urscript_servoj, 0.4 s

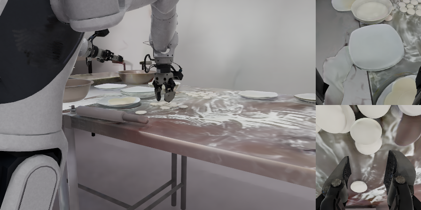R joints 25 -93 -56 -54 69 31 57, 516 -73 39, 0 -1 -100, -1 -100 1, 47. L joints 72 -83 -92 -118 77 -7 -54, 553 239 198, 95 -15 -29, -17 -99 -4, 120. Camera -444 -743 257, 79 58 -20, 59 -81 0
servoj([0.4367, -1.6150, -0.9757, -0.9442, 1.2129, 0.5485, 0.9979]) # right
rq_move(155) # right
servoj([1.2631, -1.4442, -1.6013, -2.0617, 1.3461, -0.1177, -0.9434]) # left
rq_move(0) # left

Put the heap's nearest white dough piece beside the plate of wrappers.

servoj([0.4292, -1.6198, -0.9793, -0.9236, 1.2086, 0.5424, 1.0092]) # right
rq_move(152) # right
